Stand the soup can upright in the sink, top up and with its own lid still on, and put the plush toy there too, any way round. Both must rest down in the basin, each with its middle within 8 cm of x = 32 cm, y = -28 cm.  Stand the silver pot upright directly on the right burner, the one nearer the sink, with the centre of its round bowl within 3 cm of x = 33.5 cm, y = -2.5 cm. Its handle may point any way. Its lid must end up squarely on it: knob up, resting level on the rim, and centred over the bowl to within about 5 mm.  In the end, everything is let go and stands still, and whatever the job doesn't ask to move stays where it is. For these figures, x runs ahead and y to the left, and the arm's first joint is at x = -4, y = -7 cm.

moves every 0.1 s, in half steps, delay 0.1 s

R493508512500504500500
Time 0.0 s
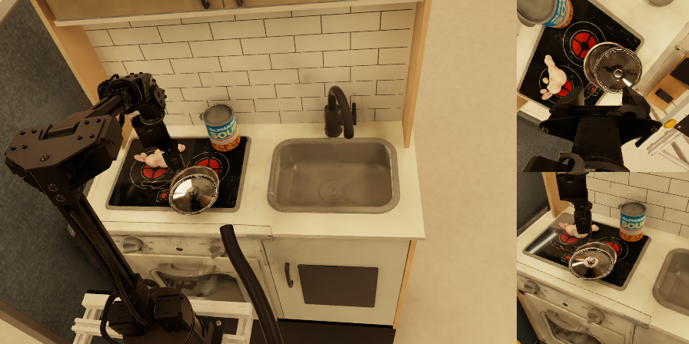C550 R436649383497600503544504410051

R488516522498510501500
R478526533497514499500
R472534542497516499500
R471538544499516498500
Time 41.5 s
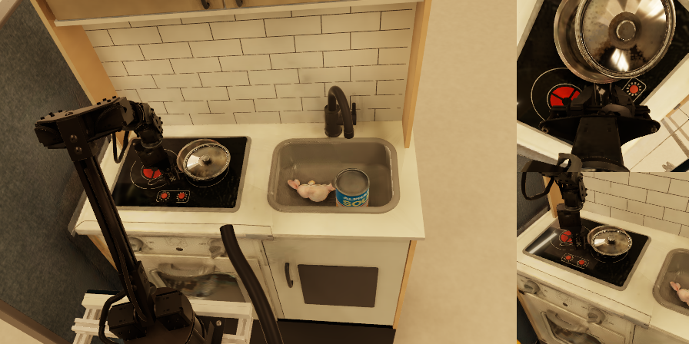C550 R427674393500600499547499412023

R499506503502498499516
R501506502500500500516
R500506500500498500510
R500504500
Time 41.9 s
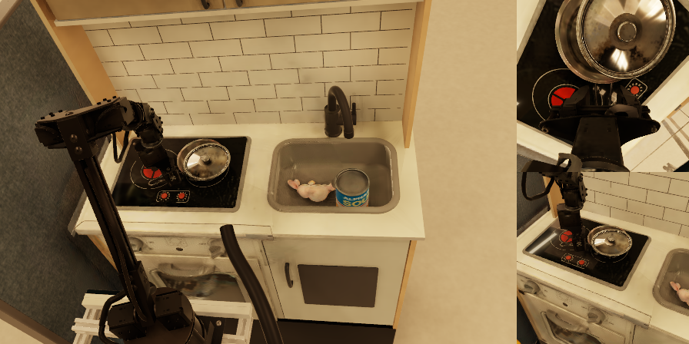C550 R427674394500600499547500412037

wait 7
R500482500
R501466497
R510446501500496500500
R519426504503492501500
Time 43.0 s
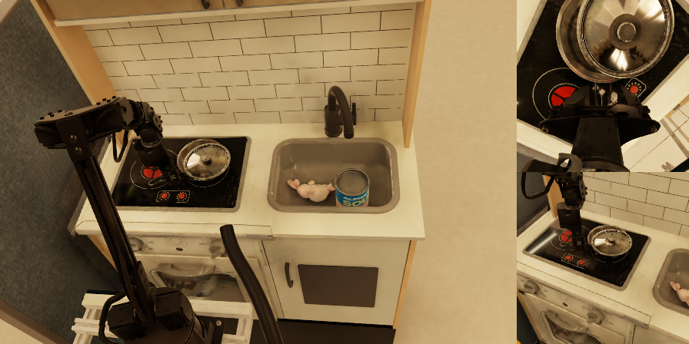C550 R427673393500600499548499412037

R541446509503488501500
R557472511502488499500
R542488506
R537496502497498499500
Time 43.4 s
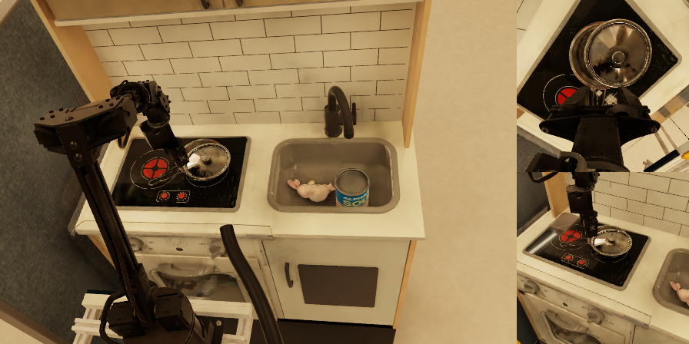C550 R434663396500600501556501417037

R533496503498492501500
R534494504
R529498500497498499500
R519500500
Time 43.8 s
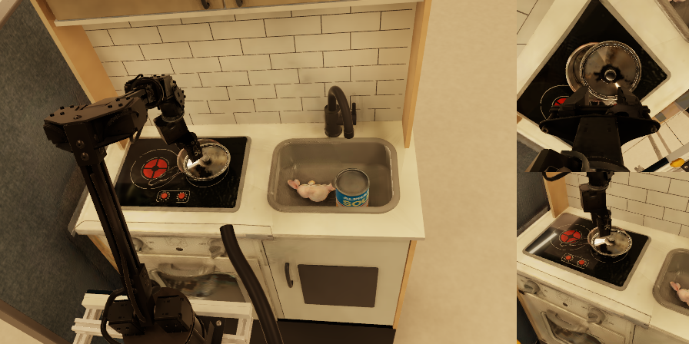C550 R441662397500600502559502419037

R514500500
R514500500498498501500
R516500499497496499500
R516500499
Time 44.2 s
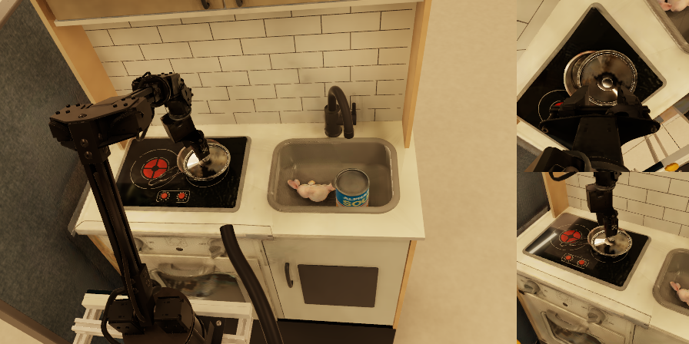C550 R444662398500600502561502421037

R515500497498498501500
R511500498
R505500497
hold
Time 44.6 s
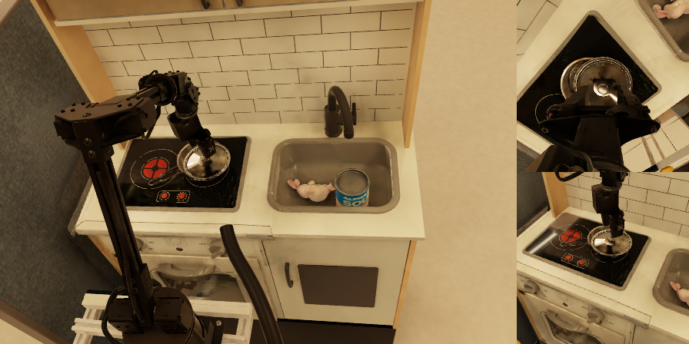C550 R446662398500600502562501422037

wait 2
R492510495
R488520496
R490530495
R490534495
R493528493
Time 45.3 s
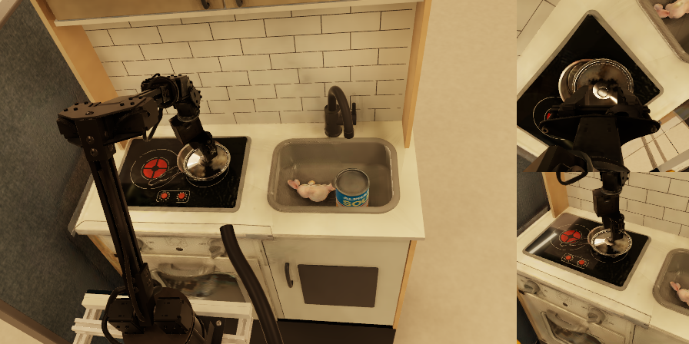C550 R447665398500600502562501421037

R494522494
R493512497
R493506497
R493502497499500498495
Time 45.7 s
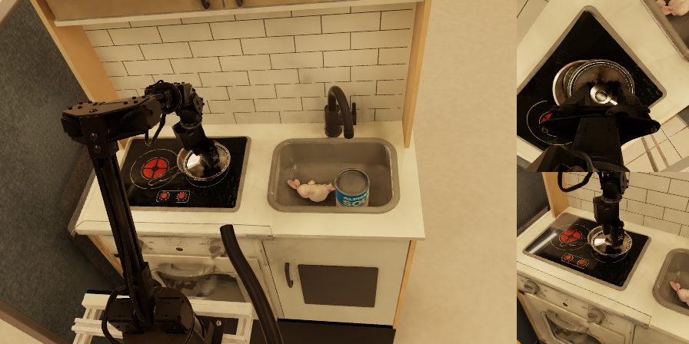C550 R447668397500600501562501421037

R493502497499500498495
R493502497500498500490
R494502499500498500490
R494502499500500500490
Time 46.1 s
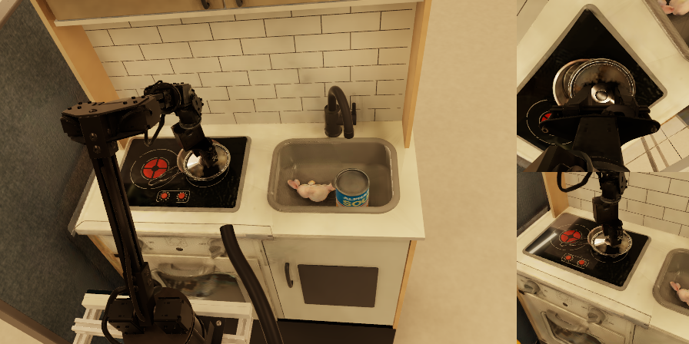C550 R446668397500600501562500422028

R496502498500500500490
R499502498500500500490
R500500500500500500491
R500500500500500500492
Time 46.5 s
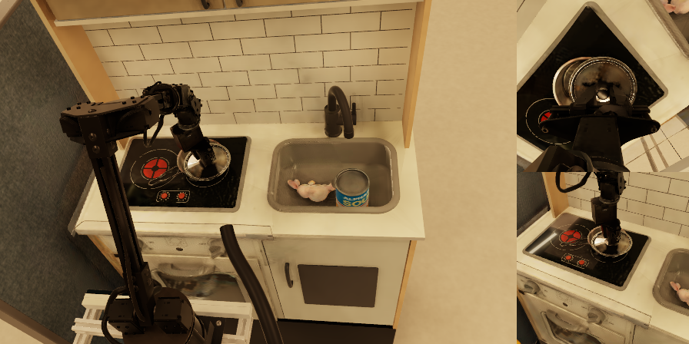C550 R446668397500600501563500422017

R499500498500500500495
R500500500500500500495
R497484507500500500505
R493468512
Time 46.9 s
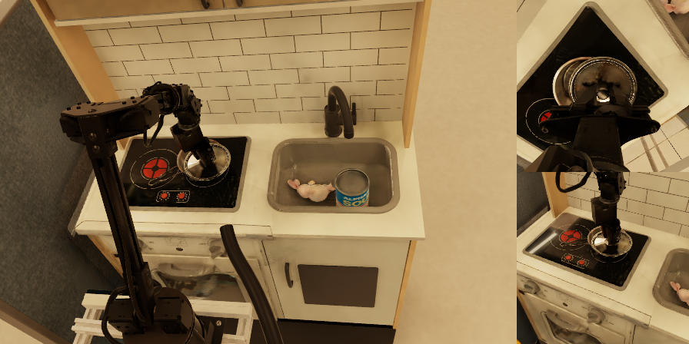C550 R446668397500600501563500422017

R490476514
R487490518
R488496515
R490498514
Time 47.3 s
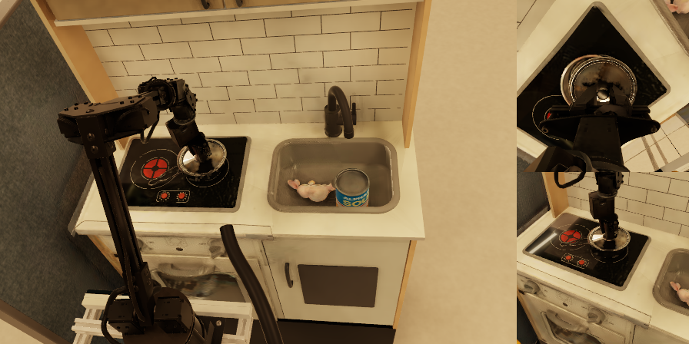C550 R444666399500600501563500422017

R490498514
R490498511
R495498508
R498496504
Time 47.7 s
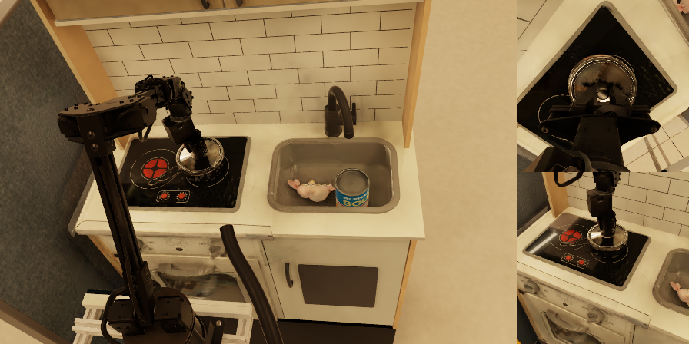C550 R442666401500600501563501422017

R498496504
R498494504
R500494504
R499496503
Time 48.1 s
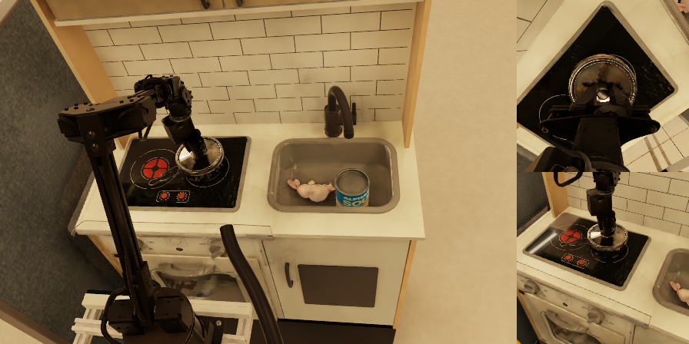C550 R442666401500600501563500422017

hold
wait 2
R500506500
R500512500
R501516502
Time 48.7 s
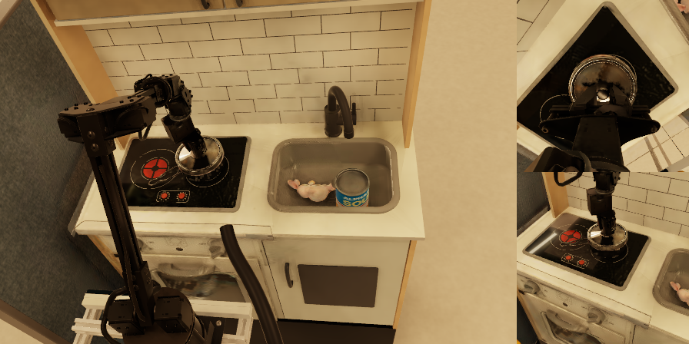C550 R442666401500600501563500422017

R500516500
R501514497
R500508500
R500504500
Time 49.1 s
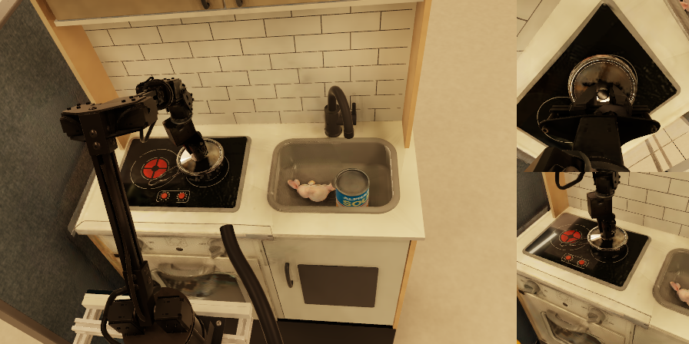C550 R442668401500600500563500422017

R500504500
R500504500
R500506500
R500504500
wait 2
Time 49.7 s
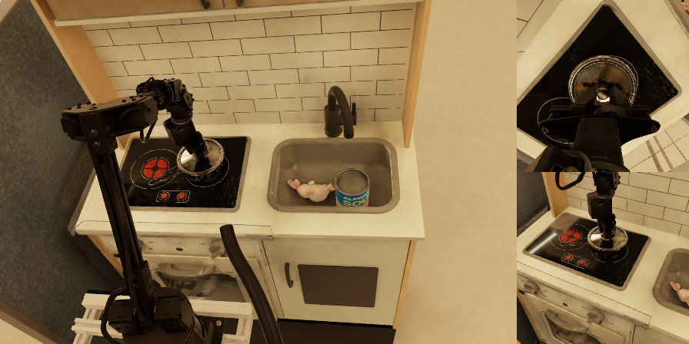C550 R442669401500600500563500422017

hold
R500500500500500500522
R501502497500500500522
R499502498500500500513
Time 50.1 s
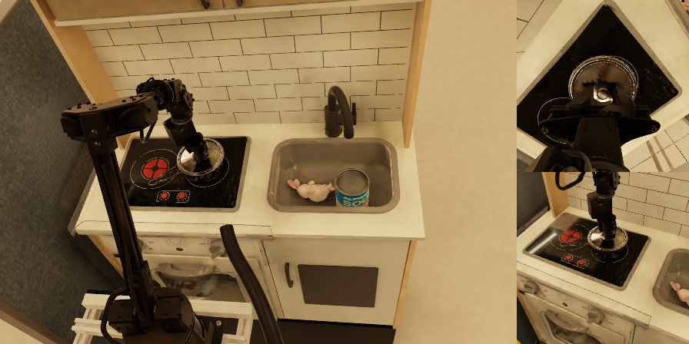C550 R442669401500600501563500422025

hold
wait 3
R498480501
R498460501
R486434504
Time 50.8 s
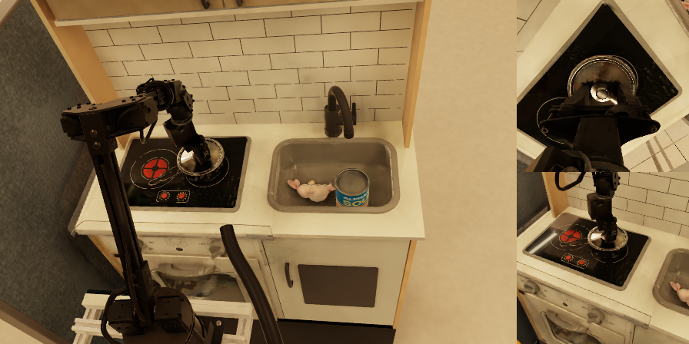C550 R442668401500600500563500422037

R472408511
R468420513
R472444508
R485472503
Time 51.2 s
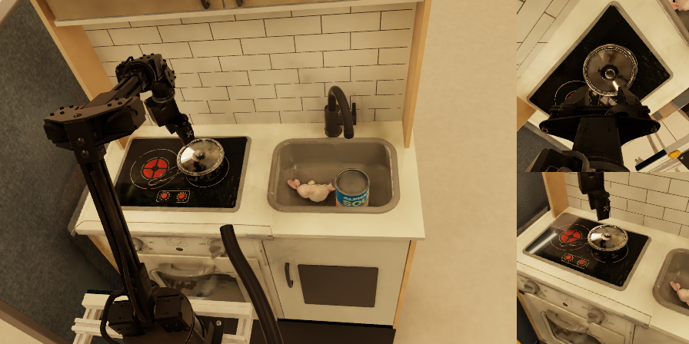C550 R437654402500600500562500422037

R496490500
R501494502
R501492502
R503494501
R501494502
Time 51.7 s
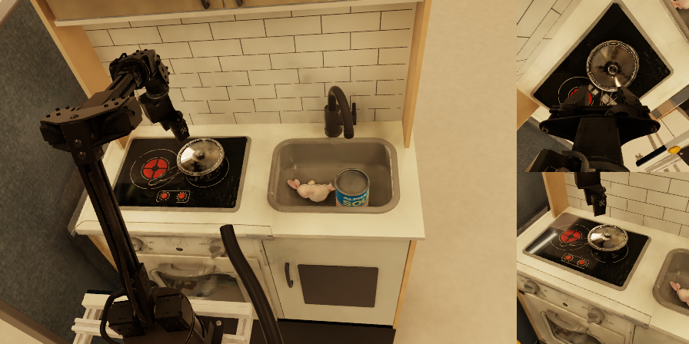C550 R435653402500600500563500422037

R501496502
hold
hold
hold
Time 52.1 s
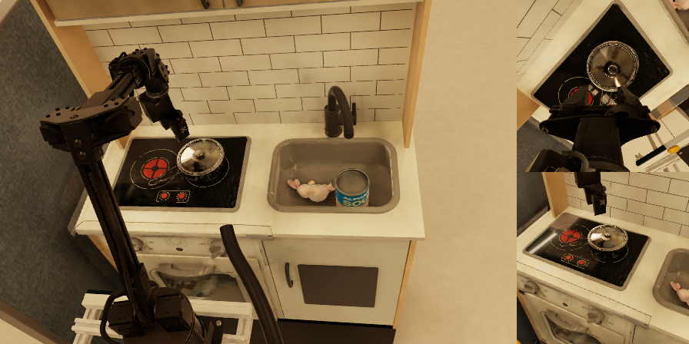C550 R436652402500600500563500422037

hold
hold
hold
hold
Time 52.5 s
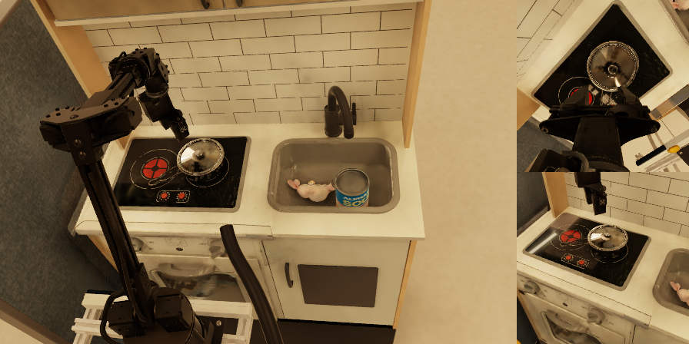C550 R435652402500600500563500422037

hold
hold
hold
hold
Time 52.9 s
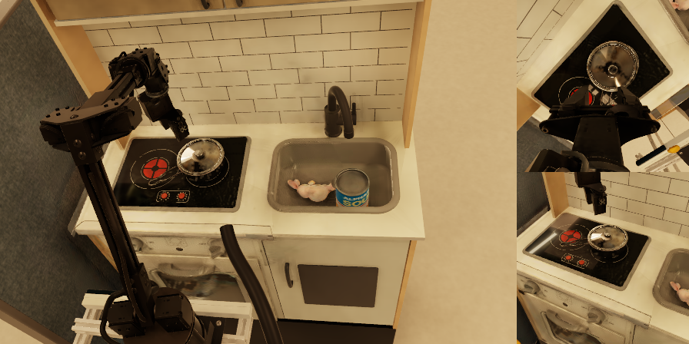C550 R435652402500600500563500422037

hold
hold
hold
hold
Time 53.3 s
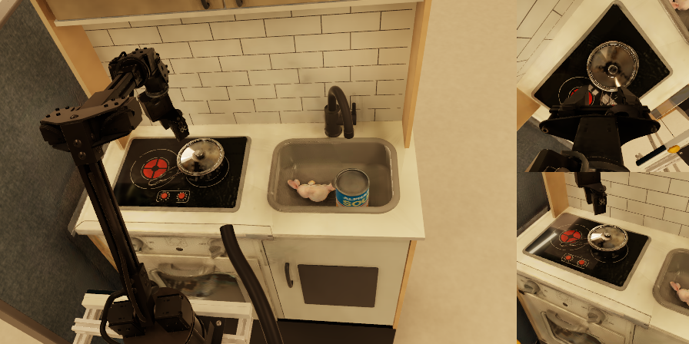C550 R435652402500600500563500422037

done
